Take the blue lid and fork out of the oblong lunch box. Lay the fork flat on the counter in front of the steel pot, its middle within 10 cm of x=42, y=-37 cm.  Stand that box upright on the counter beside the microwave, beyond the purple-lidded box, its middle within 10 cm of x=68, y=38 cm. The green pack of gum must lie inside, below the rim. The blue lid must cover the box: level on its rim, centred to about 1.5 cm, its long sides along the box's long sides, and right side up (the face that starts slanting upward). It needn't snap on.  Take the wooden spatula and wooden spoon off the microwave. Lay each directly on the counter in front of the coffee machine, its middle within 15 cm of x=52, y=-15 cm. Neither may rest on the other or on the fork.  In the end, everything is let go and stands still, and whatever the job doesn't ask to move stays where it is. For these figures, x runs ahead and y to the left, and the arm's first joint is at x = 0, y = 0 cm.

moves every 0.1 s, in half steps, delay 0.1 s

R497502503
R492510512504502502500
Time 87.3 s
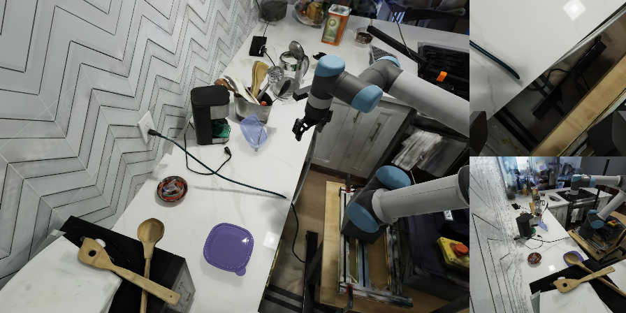C551 R570694429499600502588500547085

R483520526507504505500
R473534541511508506500
R463548558515512508500
R454560572519514512500
R449572584523518514500
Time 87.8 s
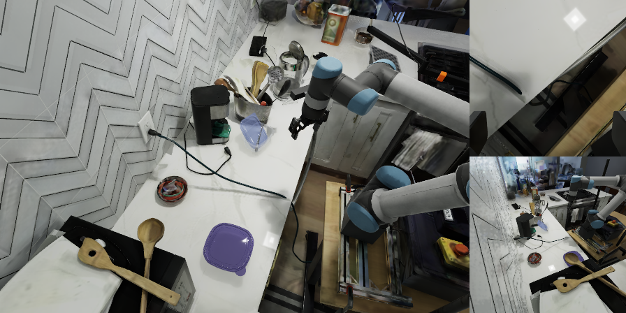C551 R567697433496600507590500544085

R446580592526520517500
R447586597527524518500
R450588597530524521500
R455588593532526523500
R462586589532526523500
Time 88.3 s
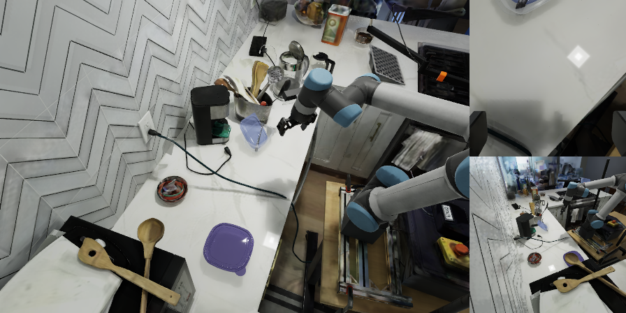C551 R559708447489597521594503535085

R468582581530528524500
R477578573530528524500
R484570563529526525500
R493562552527526524500
R499554544524524524500
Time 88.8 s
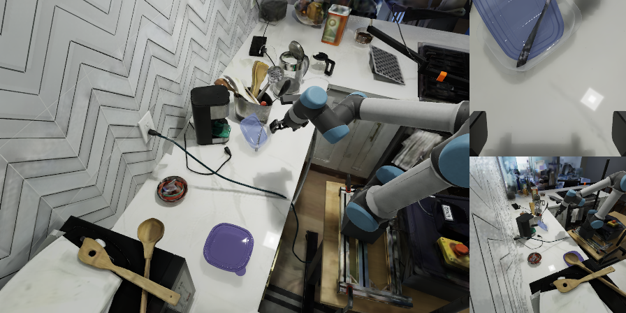C551 R553719459480590539597511523085

R504546534522522521500
R507538526519518518500
R509530519513514515500
R509524513509510510500
R508516506507506507500
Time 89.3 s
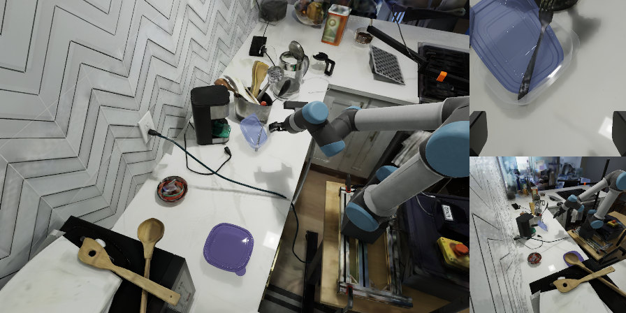C551 R553725465475582551597520515085

R508512503503504503500
R506510500
R506508500
R504508499
R504506499
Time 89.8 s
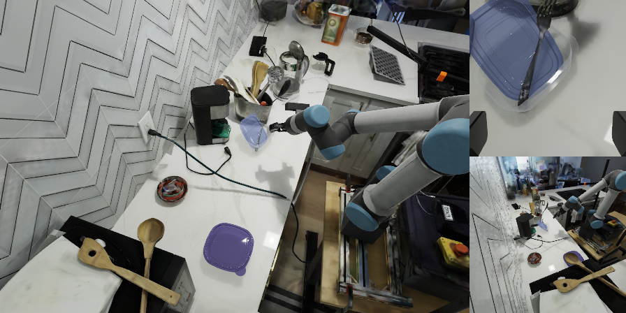C551 R553726466474581553597522514085

R504504499
hold
hold
hold
R497500503
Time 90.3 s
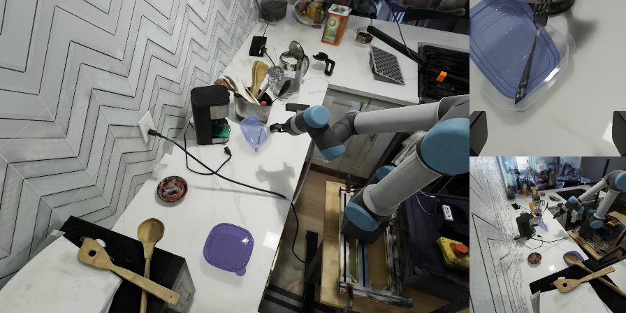C551 R554727466475581553597521513085

R492502510503500503500
R485506519505502506500
R477510532508504509500
R470516544512504513500
R462522553515506516500
R459528562518506519500
R459534567519508521500
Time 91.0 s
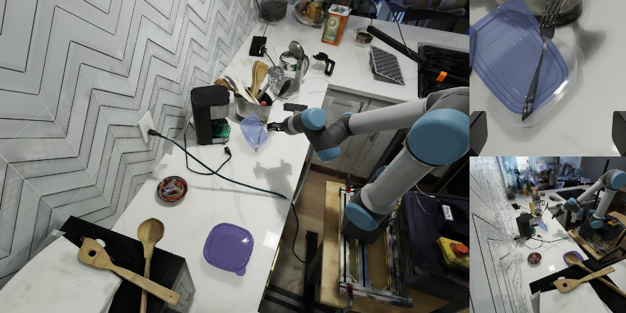C551 R551729471472577557596525512085

R459540570522508524500
R461546570523510525500
R466548566524510527500
R473550562526510528500
R479550554526510528500
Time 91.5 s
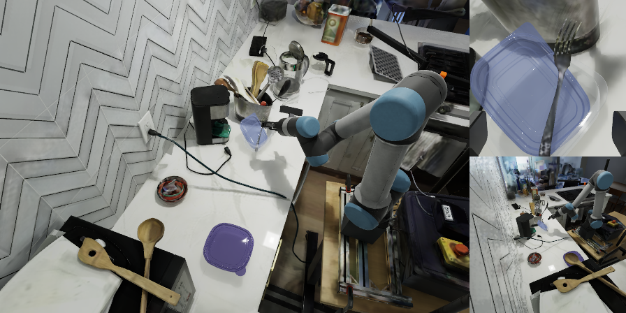C551 R545735481466567567593535511085

R486550548526510528500
R494550538526508528500
R501548531524508527500
R506544524523508525500
R511540515522506524500
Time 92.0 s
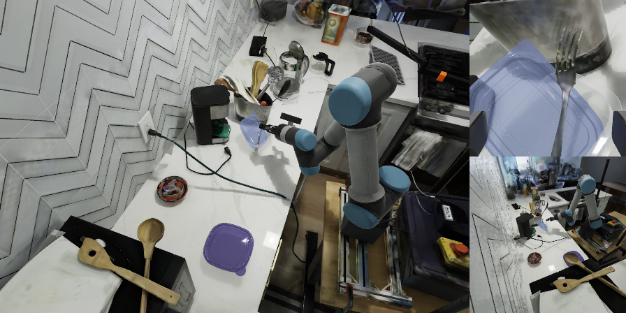C551 R543743487461552576588547512085

R512536510519506521500
R513530505516504518500
R513524502513504515500
R510516502509504510500
R506510500507502507500
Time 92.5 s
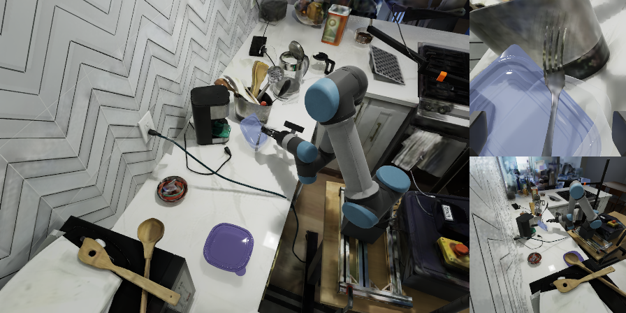C551 R545748489459541581583554514085

R501504501504502504500
hold
hold
hold
hold
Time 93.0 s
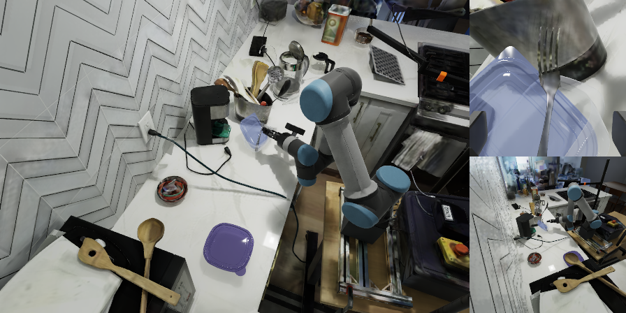C551 R546749489459538583582556515085

hold
hold
hold
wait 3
R499500511500500500460
R499500523500500500460
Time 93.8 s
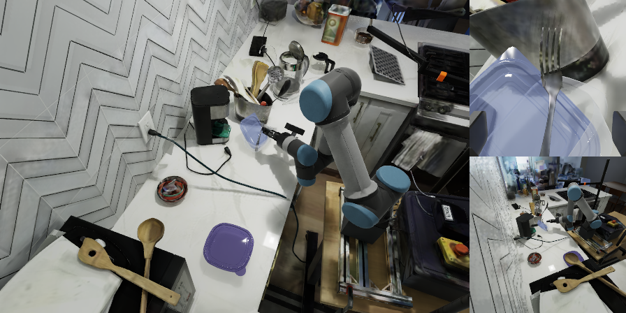C551 R545749489459538583582556515085

R497498535500500500460
R497498544
R496498549500500500460
R497496541500500500472
R498496542500500500486
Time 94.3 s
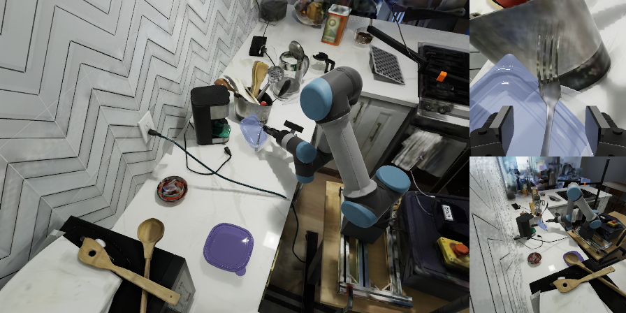C551 R545749494459538583582556515047

R498494542500500500491
R496494547500500500495
R496492549
R496492552
R498494542
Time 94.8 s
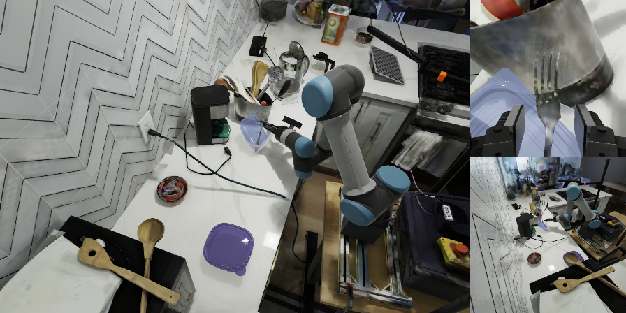C551 R544749500459539583582556515036

R494498541
R490504539
R487508542
R484514542
R487514536
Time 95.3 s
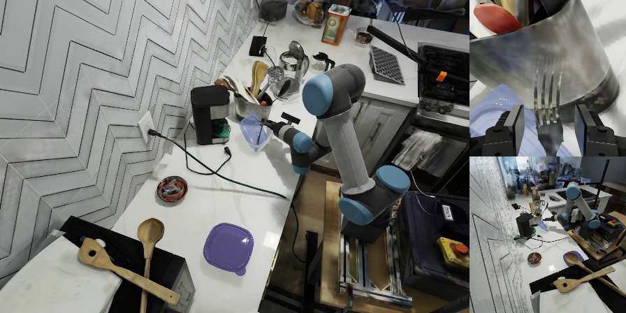C551 R543749506459538583581556515036

R489514532
R490512528
R495510521500500500464
R497506514500500500464
R498504510500500500464
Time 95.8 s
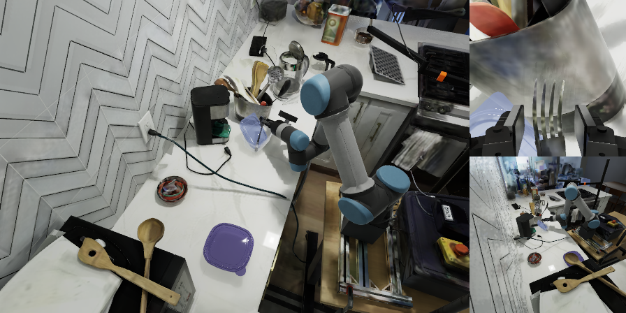C551 R541751510459538583581556515036

R501504507
R501502504500500500472
R503502503499500499479
R503502503500500500479
R503502503500500500479
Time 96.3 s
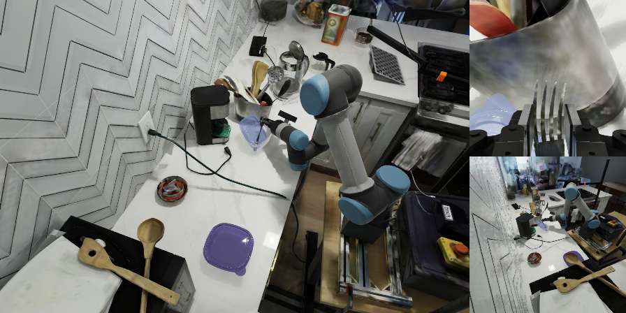C551 R540751511458538583581556515021

hold
hold
hold
hold
R499488499
R499476499
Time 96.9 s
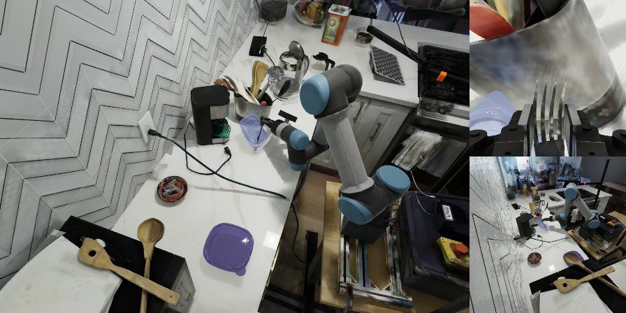C551 R541751511458538583581556515021

R499464499
R499454499
R500450497
R500446497
R500450497
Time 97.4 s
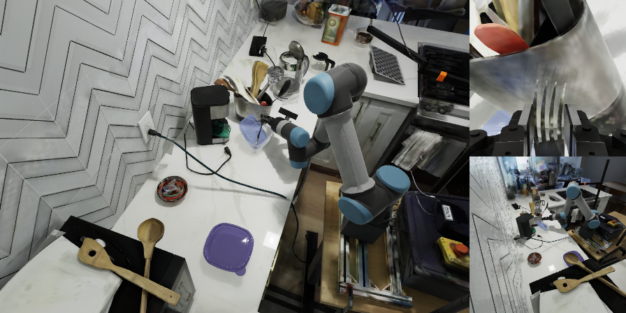C551 R541747511458538583581556515021

R500450497
R500450497
R500448497
R500446497
R500446497
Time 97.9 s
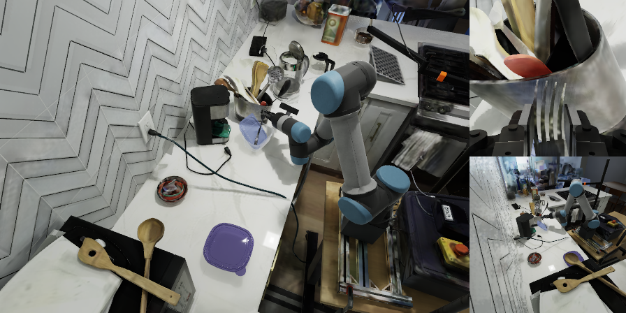C551 R541740511458538583581556515021

R500446497
R500450497
R500462497
R500474497
R500484497
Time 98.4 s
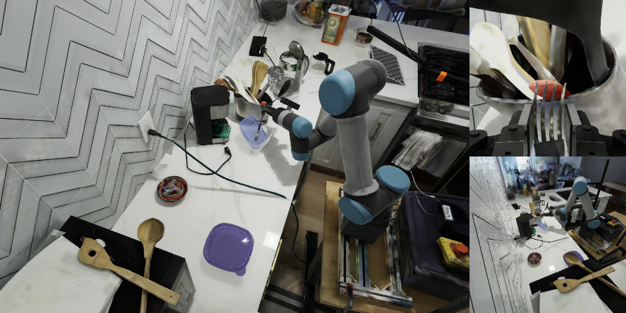C551 R540733511458538583581556515021

R500490497
R500494497
R500496497
hold
hold
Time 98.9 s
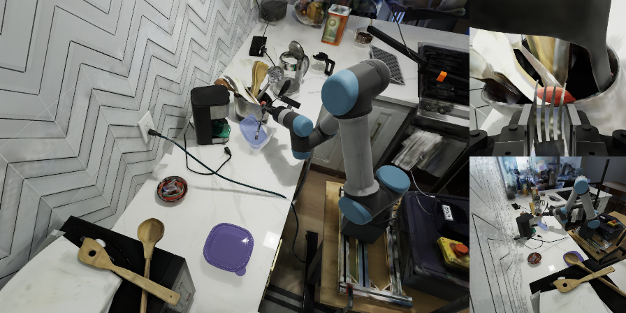C551 R541731511458538583581556515021

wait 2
R517504495495498494490
R553508478482490484490
R590516456470482476490
R599518445467478476490
R580516454475482482490
R554512467482488489490
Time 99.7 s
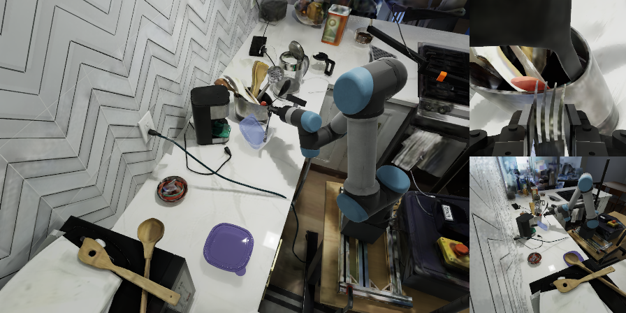C551 R549732507458549576585551515021

R529508482492494494490
R516504491
R509502498
R504500499
hold
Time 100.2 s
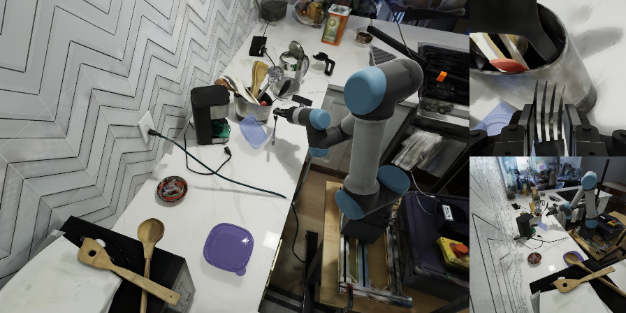C551 R554734503457555572586548515021

hold
R516514518497502494490
R558548552490504477490
R616592592479506457490
R672628617469508439490
R650610599473506449490
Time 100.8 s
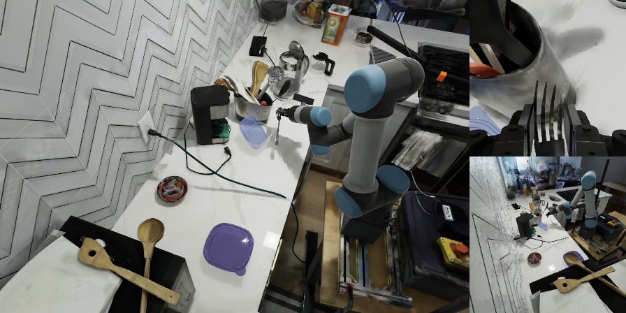C551 R560738509463561570590541512021

R663612590467504449490
R637590567472502460490
R601566546479500471490
R564542528487500482490
R536524516492500491490
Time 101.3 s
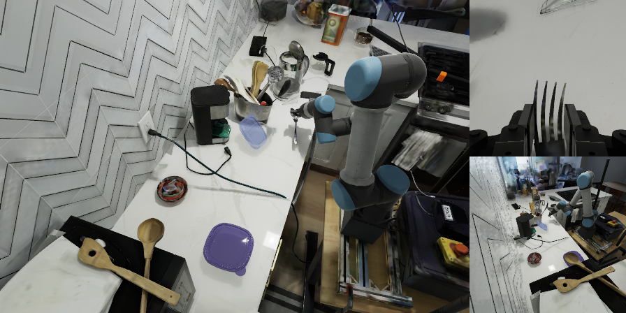C551 R582754521481577560598520506021

R517512509496500496490
R508506506
R503504506
R500502503
hold
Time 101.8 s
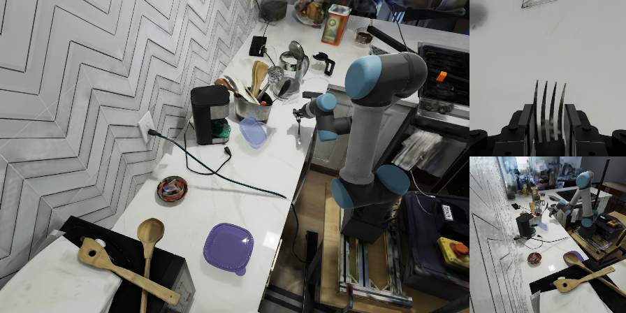C551 R586756522483580558598517506021

hold
R497504511499498496490
R490516536495490488490
R480532567488482478490
R470546592480472469490
R466550602477468466490
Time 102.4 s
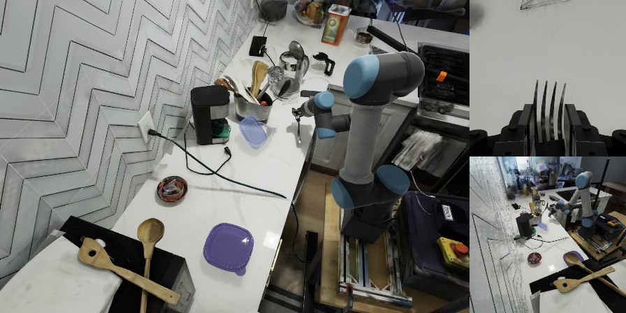C551 R585758526485582556599513509021

R469544588479470471490
R476530560485478478490
R484518536491486487490
R491510517496492493490
R493504507
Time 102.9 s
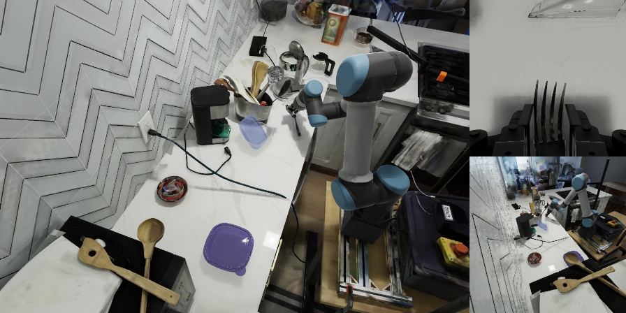C551 R581763538490588546598501521021

R496502501
R496500498
R496500498
hold
hold
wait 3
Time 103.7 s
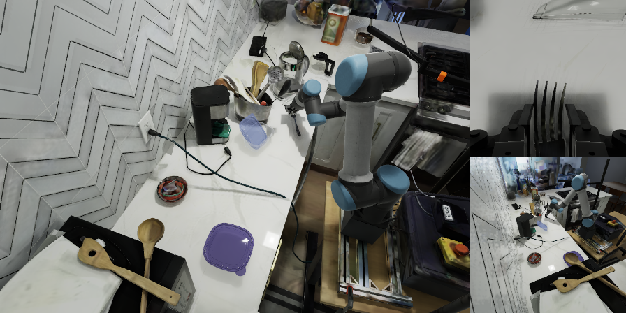C551 R580764539490588546598500522021

R501512499
R501524499
R501532499
R501534499
R501532499
R501530499
R501522499499500501515
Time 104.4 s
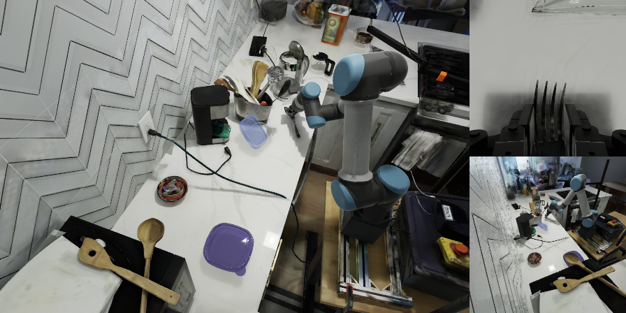C551 R580768539490588546598500522021

R501516499499500501515
R503510497499500501515
R503506497500500500515
R503504497500502500515
R503504497
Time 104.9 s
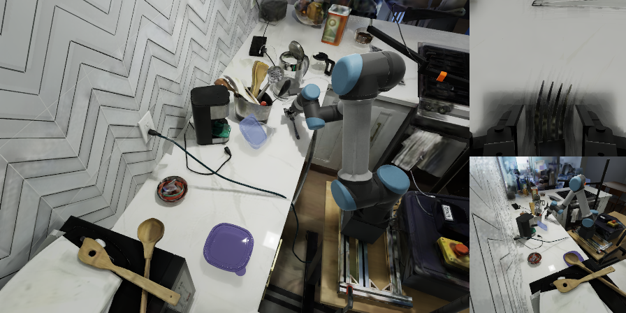C551 R580770539490588546597500522035

hold
hold
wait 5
R502488496
R502478490
R502468485
